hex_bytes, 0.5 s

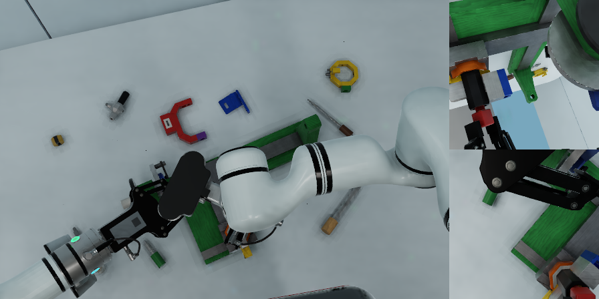R 30 932 131, 1 100 -2, 44 1 90, 29. L -73 871 174, 77 23 59, -52 -30 80, 28. Camera 1063, 0 96 27, 100 0 0

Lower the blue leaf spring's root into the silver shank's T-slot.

7FF8048018008008008118008008008008008008A4
